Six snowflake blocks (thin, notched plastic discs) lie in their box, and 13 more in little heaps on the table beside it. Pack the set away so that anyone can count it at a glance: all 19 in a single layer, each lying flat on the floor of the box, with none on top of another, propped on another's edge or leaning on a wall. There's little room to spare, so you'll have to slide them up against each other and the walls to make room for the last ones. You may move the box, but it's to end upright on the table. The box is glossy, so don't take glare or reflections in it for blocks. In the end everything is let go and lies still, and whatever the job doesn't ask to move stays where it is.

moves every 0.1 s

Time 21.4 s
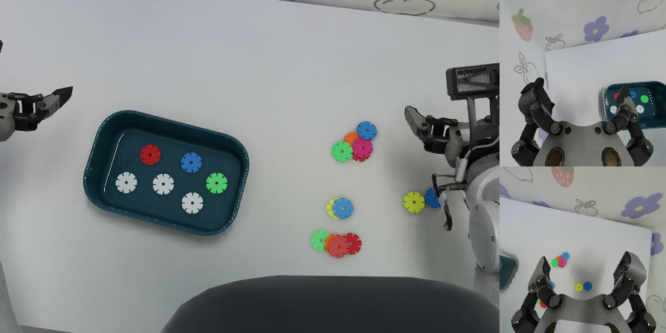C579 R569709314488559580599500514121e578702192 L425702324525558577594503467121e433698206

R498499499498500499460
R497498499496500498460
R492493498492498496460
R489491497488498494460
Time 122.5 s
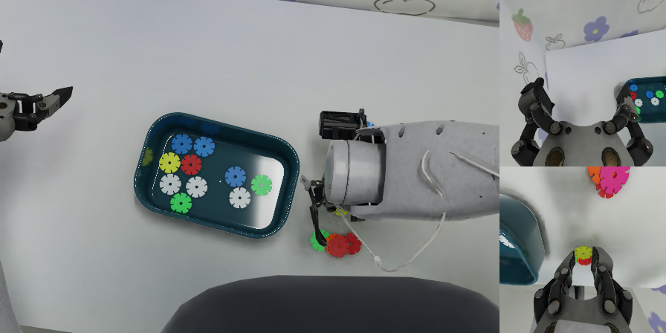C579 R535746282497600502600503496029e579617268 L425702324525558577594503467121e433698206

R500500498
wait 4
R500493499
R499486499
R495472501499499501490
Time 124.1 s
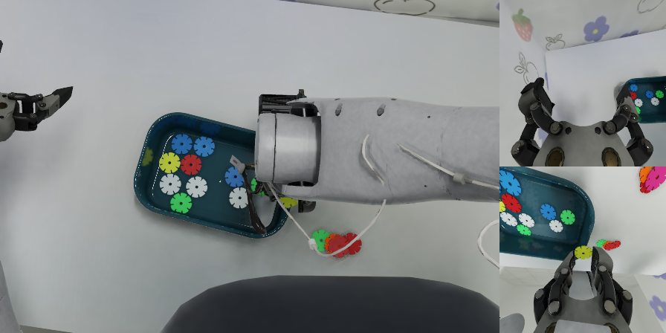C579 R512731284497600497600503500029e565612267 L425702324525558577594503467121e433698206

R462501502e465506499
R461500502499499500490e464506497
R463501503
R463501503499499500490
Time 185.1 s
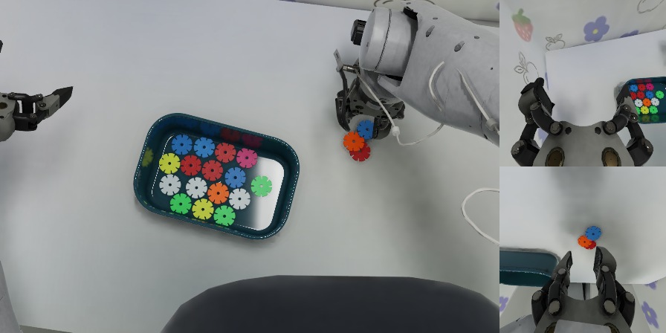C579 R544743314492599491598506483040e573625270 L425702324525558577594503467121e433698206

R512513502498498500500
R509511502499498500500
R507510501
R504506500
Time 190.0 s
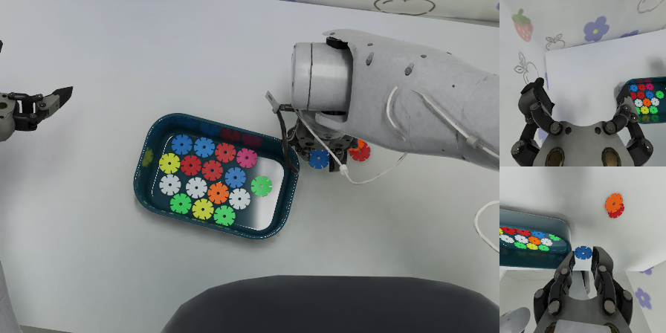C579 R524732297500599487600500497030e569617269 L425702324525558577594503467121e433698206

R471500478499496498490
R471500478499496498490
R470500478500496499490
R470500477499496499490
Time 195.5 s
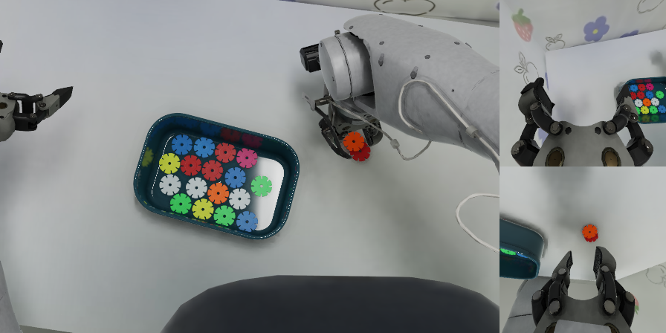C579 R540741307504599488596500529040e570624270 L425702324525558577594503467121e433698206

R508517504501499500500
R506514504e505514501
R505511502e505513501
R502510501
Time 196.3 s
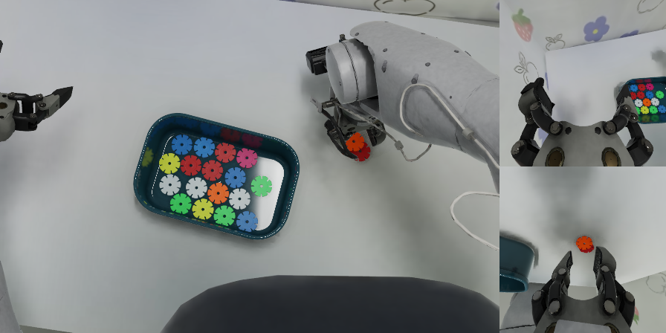C579 R542748309504599489596500530040e571631270 L425702324525558577594503467121e433698206

R502506500
R502507501
R502507501
R501504500
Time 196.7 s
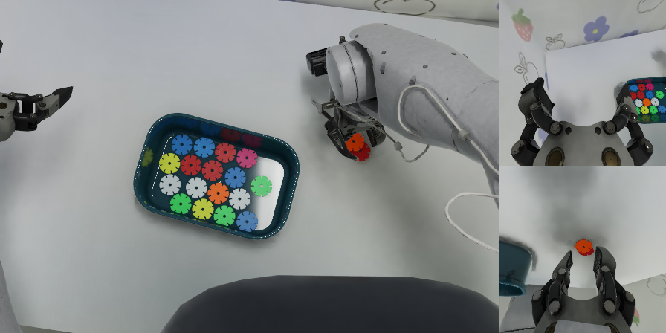C579 R543750309504599489596500530040e571633270 L425702324525558577594503467121e433698206

R501502500
hold
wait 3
R501505499500499501500
R501510499
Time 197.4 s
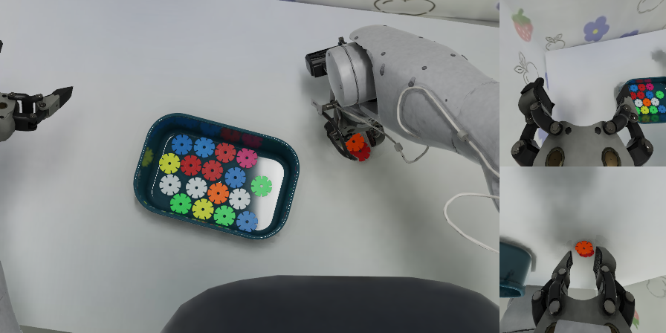C579 R543752309503599489595500531040e571633270 L425702324525558577594503467121e433698206

R502512498
R501510499
R500506499500500500482
R500502500500500500482
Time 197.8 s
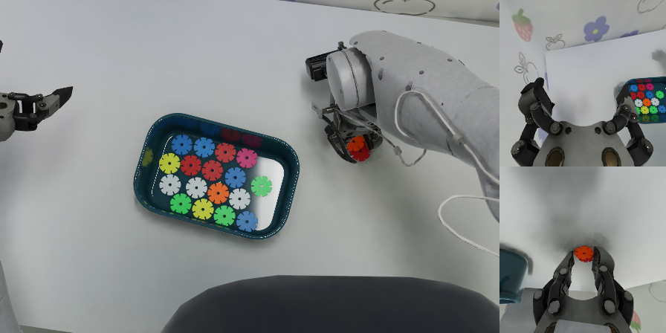C579 R543755309503599489595500530032e570636270 L425702324525558577594503467121e433698206

R501501499500500500488
R501501499500500500492
R501501499500500500492
R501501499500500500492
R501496500
R500491500
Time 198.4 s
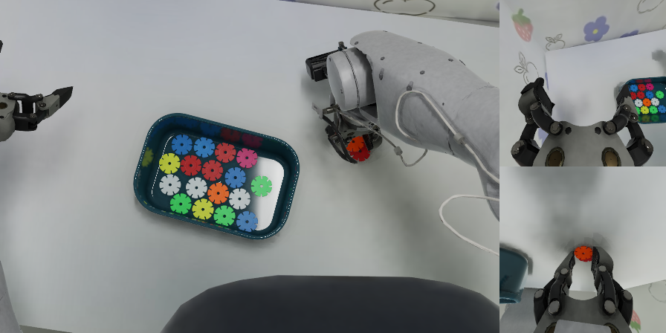C579 R543754309503599489595500531030e571635270 L425702324525558577594503467121e433698206

R499480502
R498471503
R497479503
R498492502
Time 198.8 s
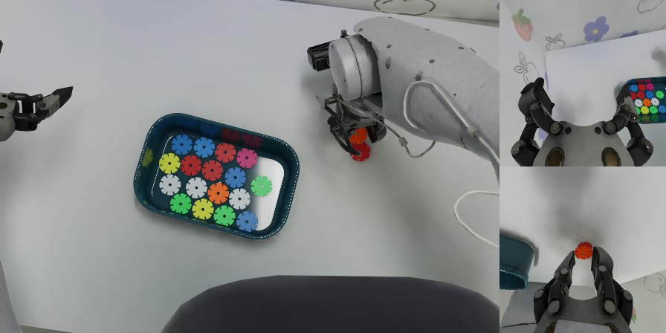C579 R543746310503599489595500531030e572629270 L425702324525558577594503467121e433698206

R499499498
R499500498
R499500498
hold
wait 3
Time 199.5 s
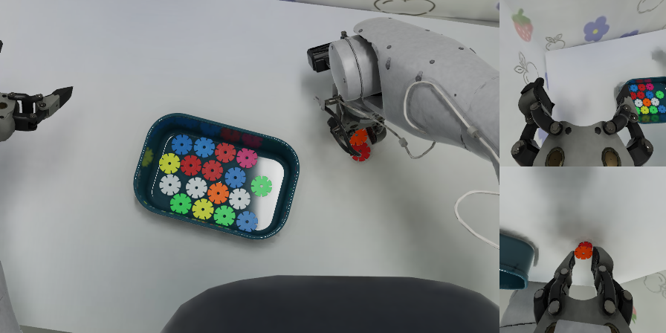C579 R543747310503599489595500531030e572629270 L425702324525558577594503467121e433698206

hold
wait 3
R498495500501502499490
R496490499501504498490
R489480497502509498490
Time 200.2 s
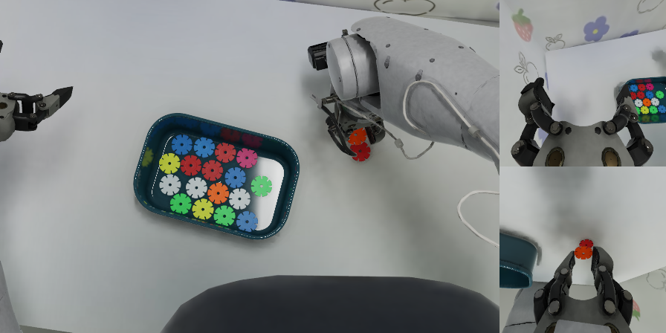C579 R542744309505599490597498525030e572627270 L425702324525558577594503467121e433698206

R485473495504513497490
R478473494505515496490
R475476492505517496490
R469483489506517497490e495495499
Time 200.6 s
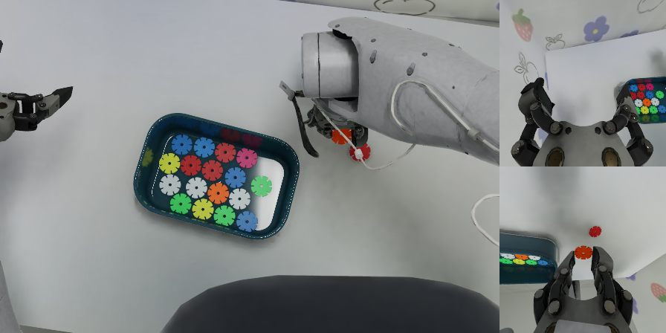C579 R534734308510599496600490499030e570621269 L425702324525558577594503467121e433698206

R467488487506516497490
R465494484505515497490
R464499483504515498490
R464502483505515498490
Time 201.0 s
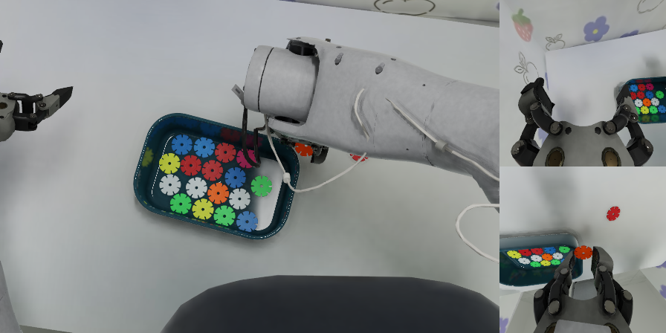C579 R519732302512599499596488473030e563621269 L425702324525558577594503467121e433698206

R469501488507515495490e449485490
R473505491508516495490e455494490
R475509495509516495490
R483517496508515496490
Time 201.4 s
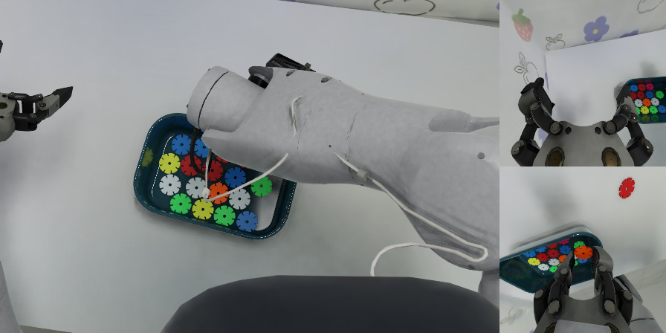C579 R508734299518598506585487449030e547619267 L425702324525558577594503467121e433698206

R488523498507515497490
R496525500506513497490
R499524502505510498490
R502520502504508499490e506525504
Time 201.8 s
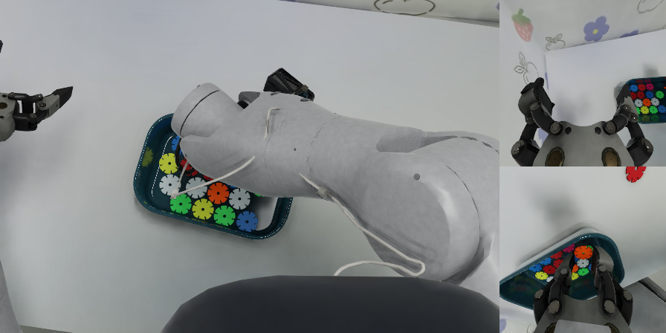C579 R507743300524597510574489434030e541626265 L425702324525558577594503467121e433698206

R502517502503506499490e511526506
R499515499501506501490
R499513499501505501490
R500510501501503500490
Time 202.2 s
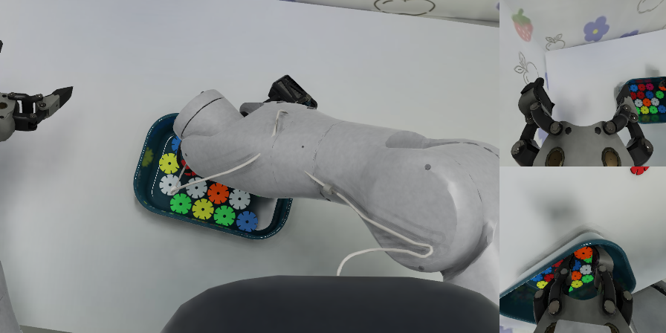C579 R507748300524596511569491428030e543633267 L425702324525558577594503467121e433698206

R501508501501502499490e509518502
R500505501e512516503
R498507498
R500507500500502501490
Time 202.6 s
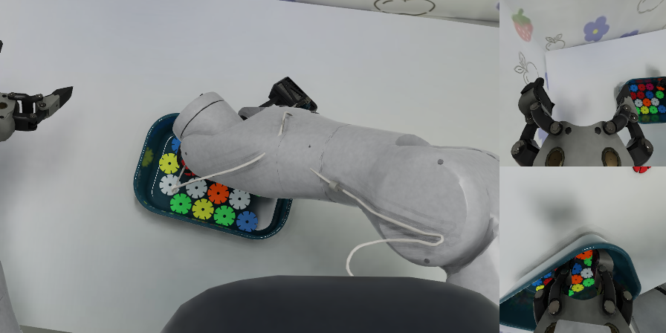C579 R507750301525596511568491427030e545638267 L425702324525558577594503467121e433698206

R500505500
R500505500
R501506501e506512500
R501504501e506510501
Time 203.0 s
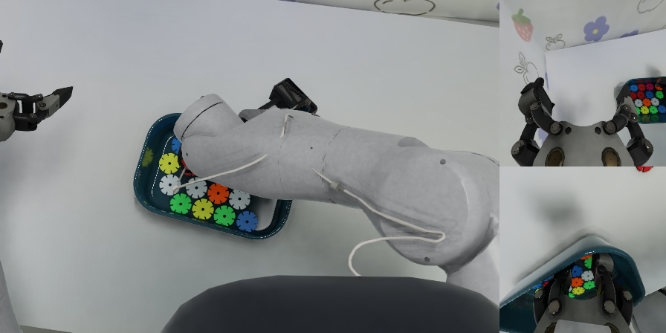C579 R507752301525596512568491427030e546641267 L425702324525558577594503467121e433698206

R499503499
hold
hold
hold
hold
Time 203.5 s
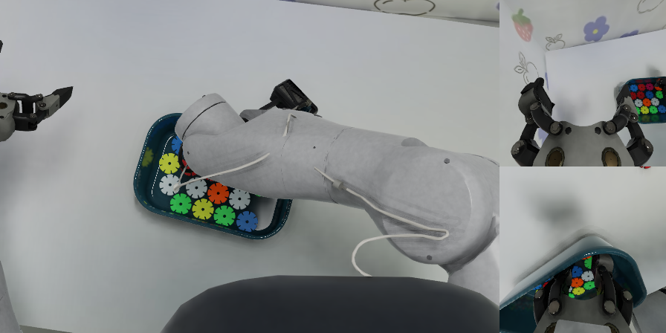C579 R507753301525596511567491427030e547642267 L425702324525558577594503467121e433698206

R500500500501500500514
hold
hold
R500499500500500500492
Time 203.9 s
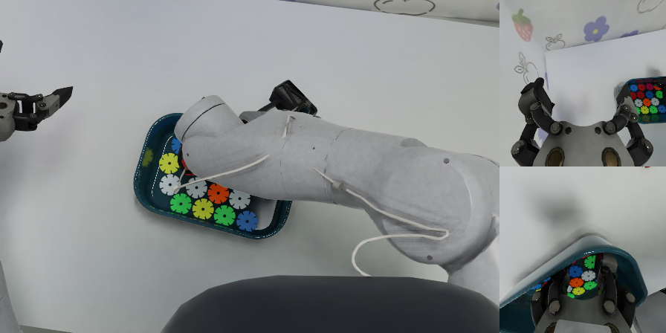C579 R507753301525596512567492427041e547641267 L425702324525558577594503467121e433698206

R500493500500500500490
R499487499499499500494
R495471498498494502506e513482506
R492458496496490503507e517473507
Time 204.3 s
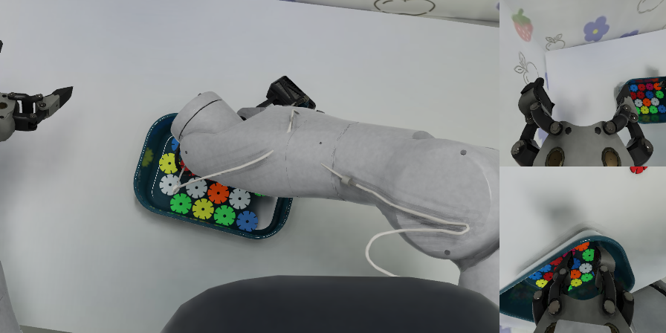C579 R506745299523597511572490431037e550636268 L425702324525558577594503467121e433698206

R501456499495487505500
R513461504495485506500
R527476507496487505500
R534487509497489504500e527470500
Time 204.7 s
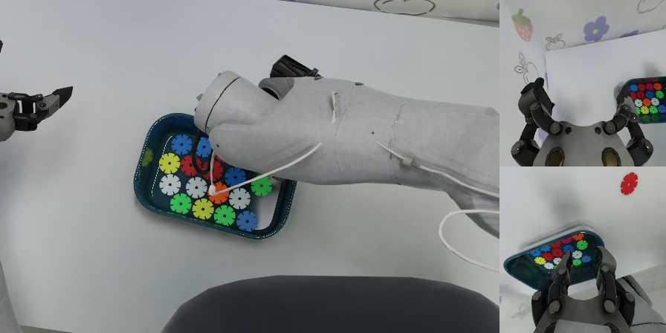C579 R510732300513599508585493448040e562625270 L425702324525558577594503467121e433698206

R540496509497490502500e527479499
R541498511498491501500
R539501509497492502500
R539503508497492503500
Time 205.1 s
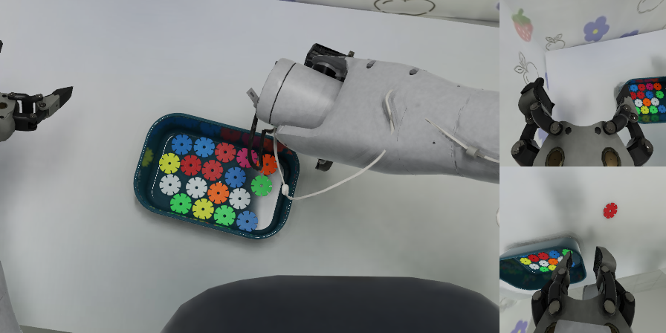C579 R525732303508599506592495462040e573620269 L425702324525558577594503467121e433698206

R538507508497491503500e517485496
R537511507497491503500e508484496
R535515507498491501500
R530519505498491502500
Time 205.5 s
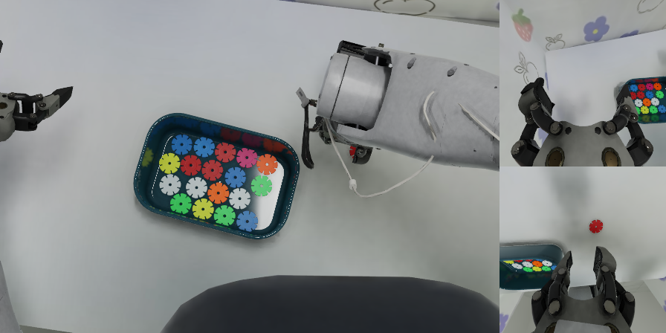C579 R537737305502600504597499475040e578617268 L425702324525558577594503467121e433698206

R522521504498493502500
R518520502499495501500
R512517501499496501500
R510515500499497501500
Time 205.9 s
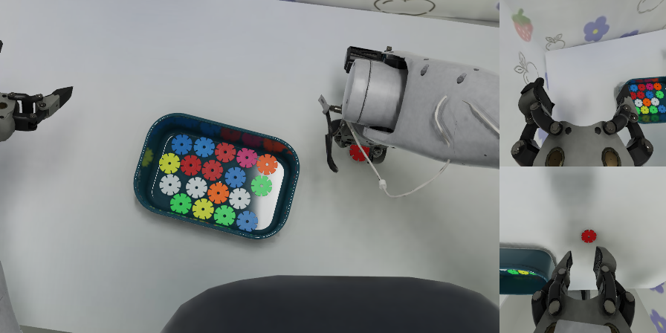C579 R542744306499600502599502483040e580620268 L425702324525558577594503467121e433698206

R508513501499498501500
R508511500499498500500
R506507501
R504506500
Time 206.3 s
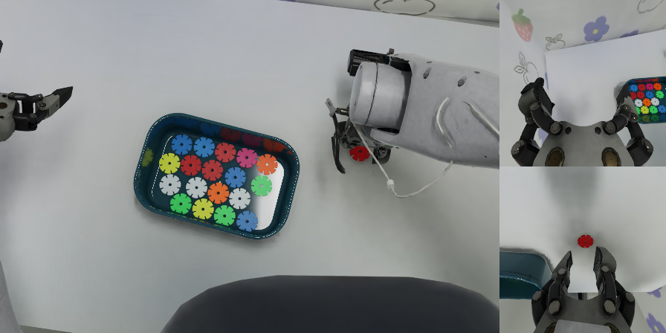C579 R544747306498600502599502486040e580623268 L425702324525558577594503467121e433698206

R503506500500499500500
R503505500
R503505500
R503506500499499500500
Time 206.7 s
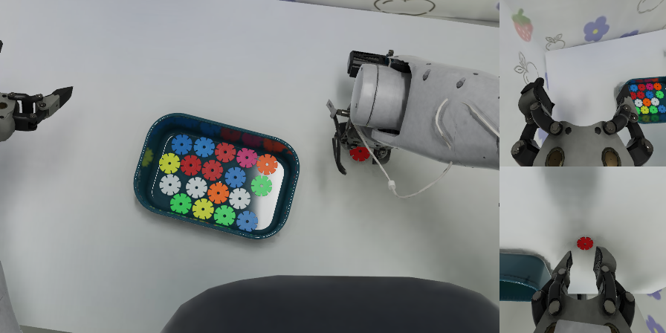C579 R545749306498600502599503487040e580624269 L425702324525558577594503467121e433698206

R503505500
R503505500
R502506500
R502505500
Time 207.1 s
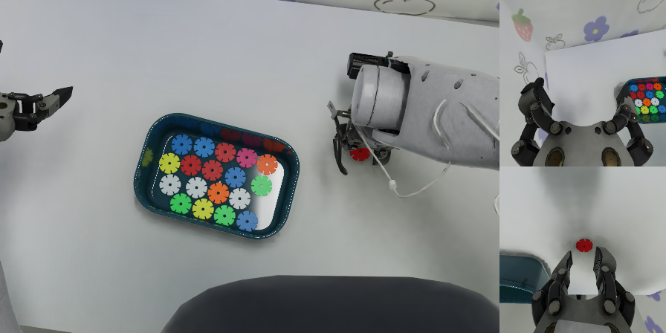C579 R545750306497600501599503487040e579625269 L425702324525558577594503467121e433698206

R502502500
R502501500
R502501500
R502501500
R502501500
R502501500
hold
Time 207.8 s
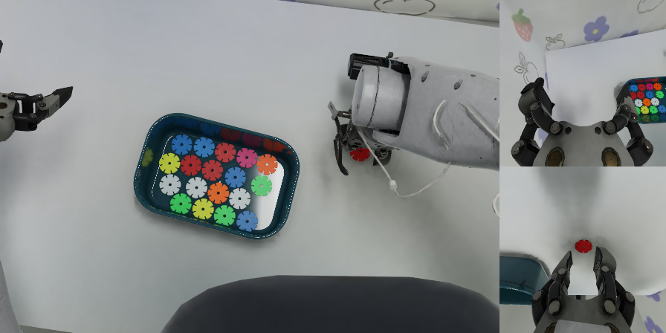C579 R546751306498600501599502487040e579626269 L425702324525558577594503467121e433698206

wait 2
R500505500
R499510499
R499511498
R499510499
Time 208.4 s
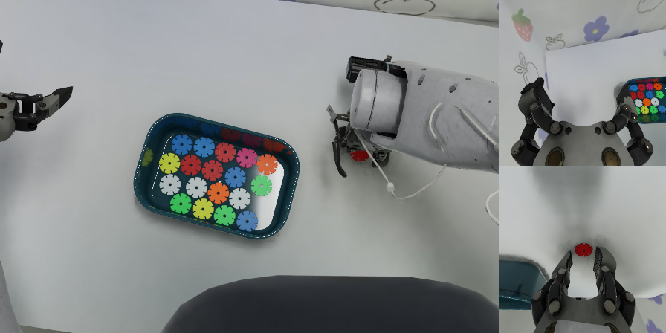C579 R545754306498600501599502487040e579628269 L425702324525558577594503467121e433698206

R500506500500500500481
R500502500500500500481
R501501499500500500488
R501501498500500500492
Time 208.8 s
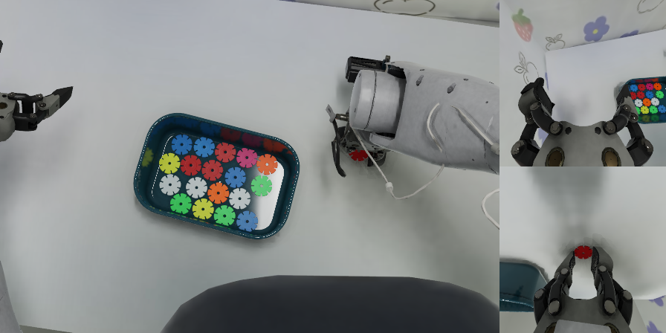C579 R545755306497600501599503487029e578629269 L425702324525558577594503467121e433698206

R501501498500500500492
R501501498500500500492
R501496498
R501491498
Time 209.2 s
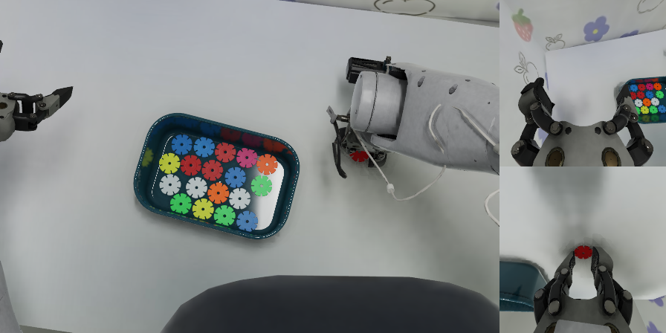C579 R545754306497600502599503488029e579628269 L425702324525558577594503467121e433698206

R500480499
R499471500
R498479501
R498491501e507497498
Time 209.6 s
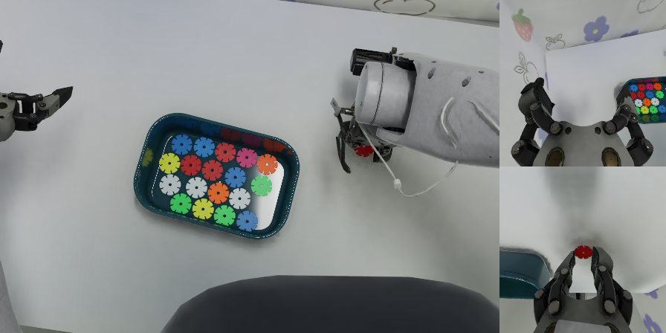C579 R546747306498600502599502488029e581622268 L425702324525558577594503467121e433698206

R499499498e506503499
R497500497
R498500498
R498499498
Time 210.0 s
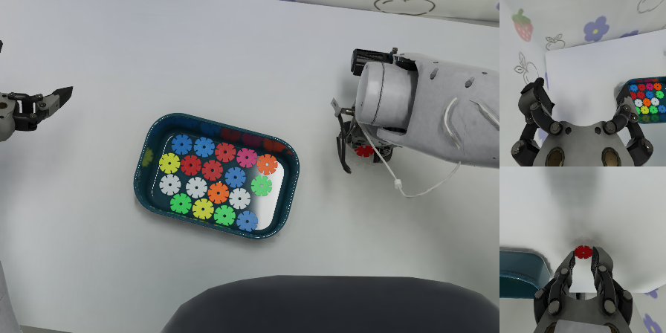C579 R546747306498600502599503487029e582623268 L425702324525558577594503467121e433698206

R498499498
R498499499
R498499499
R498499499
R498499499
R498499499
R498499499
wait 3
R498496499500498500490
R497492498500496500490
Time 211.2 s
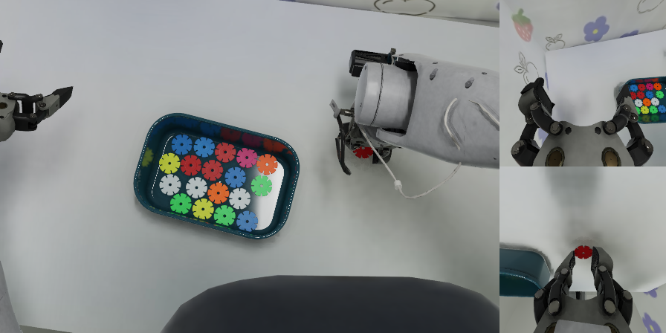C579 R545745305497600501599503489029e582622268 L425702324525558577594503467121e433698206

R493485496499490500490
R489480493499485499490
R487478492500482499490
R485478491500481499490
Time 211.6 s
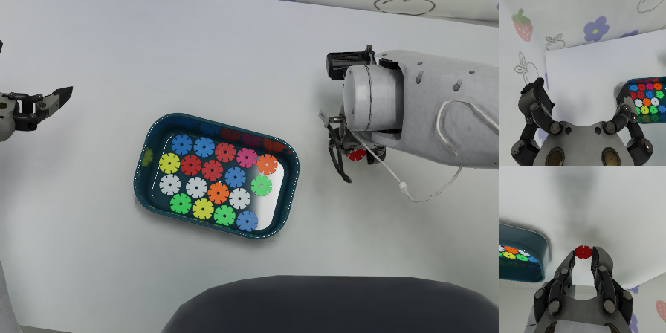C579 R540738302497600500599503510029e579615267 L425702324525558577594503467121e433698206

R484481489500480499490
R481485488499480499490e491489498
R479490486499480499490e490494499
R474493486499480500490
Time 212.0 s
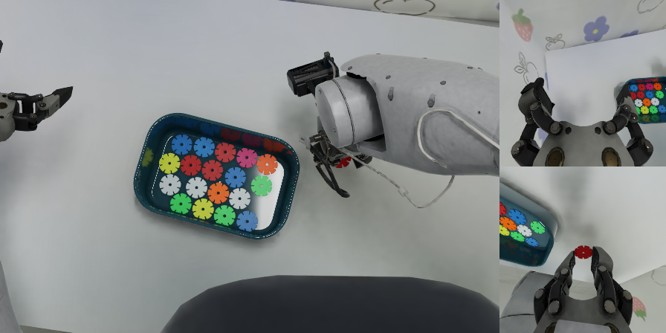C579 R532732297498600498593502538029e574610266 L425702324525558577594503467121e433698206

R474496484499480500490
R473498485499480500490
R473500484499480499490
R472500484499480499490
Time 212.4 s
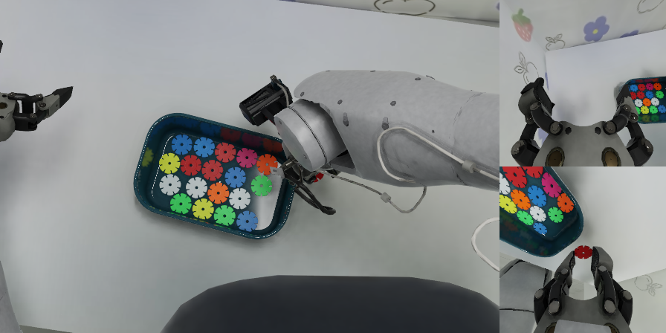C579 R522732291499600496578503562029e566609267 L425702324525558577594503467121e433698206

R472500484499480500490e482504500
R473500485499480500490e484505500
R474503485498481500490
R476505486499481500490
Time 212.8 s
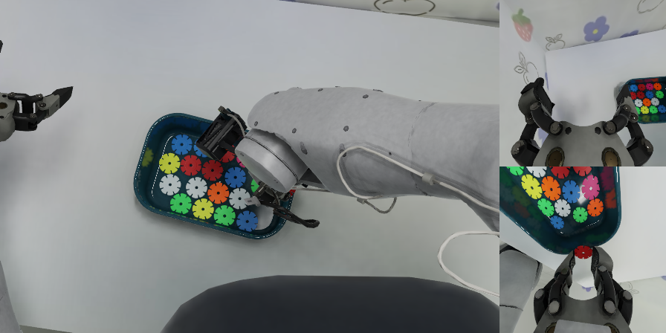C579 R512732285501600495558504581029e559611267 L425702324525558577594503467121e433698206

R480509488499480500490
R483513489498480500490e490516503
R490518492498481500490e495522505
R493522492498482501490
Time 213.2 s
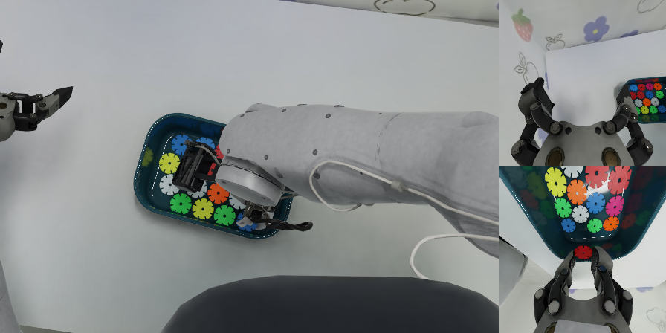C579 R506737282502600493532506595029e555616268 L425702324525558577594503467121e433698206

R498523495499484500490
R502523497499486499490
R504520499499490499490e504522504
R503517499499492500490e508522505
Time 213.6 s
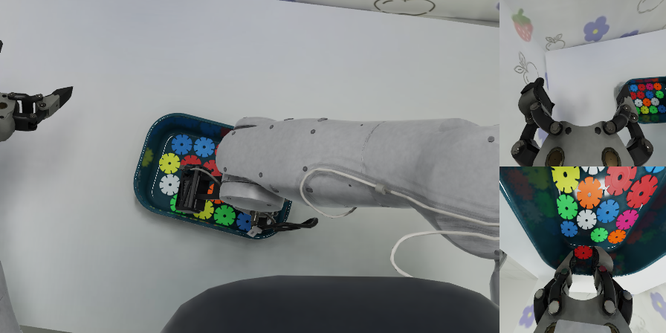C579 R507745281504600493514507599029e553622269 L425702324525558577594503467121e433698206

R500514497498495501490
R500511498499495500490
R501510500500496500490
R502509500500497500490e505512502
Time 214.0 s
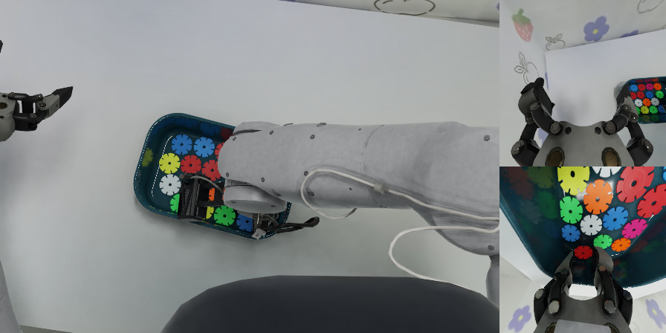C579 R507749280504600492507508599029e554627269 L425702324525558577594503467121e433698206

R502506501e508511502
R500505499499499500490
R500506500
R501505500
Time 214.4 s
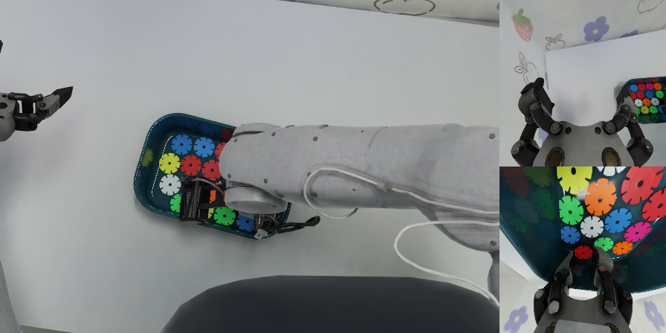C579 R507751280504600491505509599029e555630269 L425702324525558577594503467121e433698206

R501505501500499500490
R501506501e505510501
R501505501e505509501
R500502499
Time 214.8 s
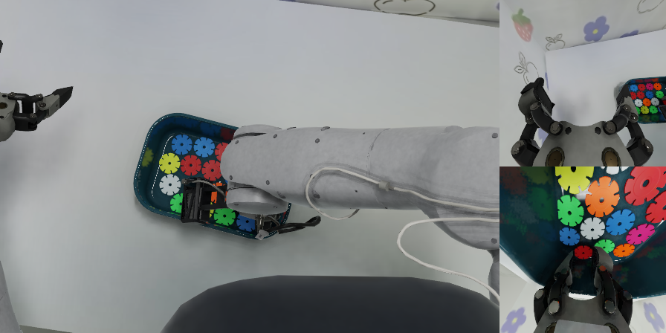C579 R507753280504600491504509600029e556632270 L425702324525558577594503467121e433698206

hold
hold
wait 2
R500500500500499500514
R500500500500499500505
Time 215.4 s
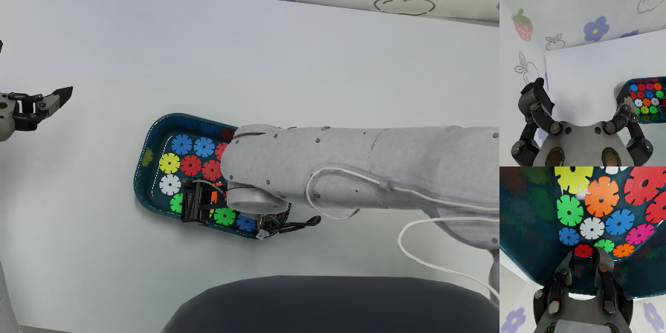C579 R507753280504600491504508600034e556632270 L425702324525558577594503467121e433698206

hold
hold
R500495500500502500500
R499489500501504500500
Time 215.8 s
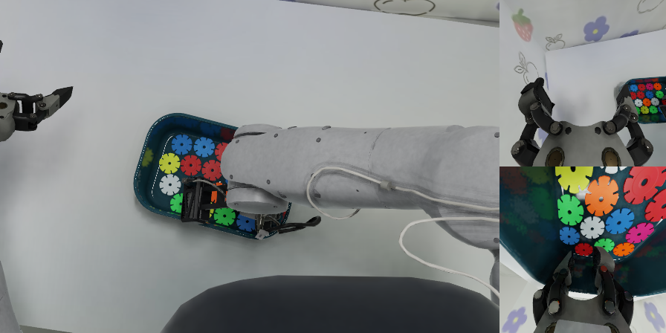C579 R507751280504600492506508599034e557632270 L425702324525558577594503467121e433698206

R498481501501509501506e516493502
R498475501501513503506e521492503
R497473502501517504500
R498473502501518503500
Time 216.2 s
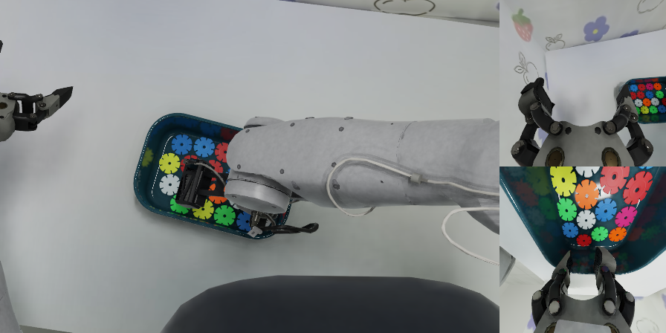C579 R506742281499600493526507596039e564628270 L425702324525558577594503467121e433698206

R499475504500519504500
R502477505500519504500
R506480508500519504500
R508482509500518504500e528499499
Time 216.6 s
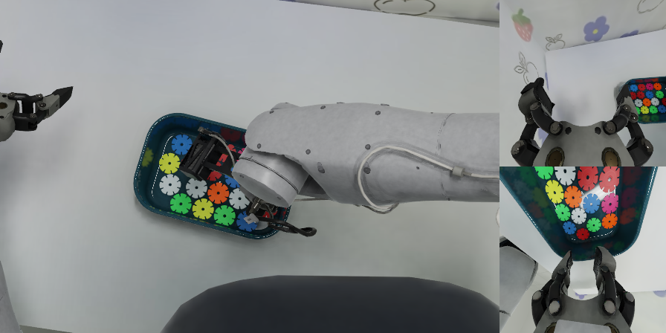C579 R507733283493600495550508586039e573624269 L425702324525558577594503467121e433698206

R511484512500519503500e530502498
R512486511499520504500
R515489512498519504500
R518490514498519504500
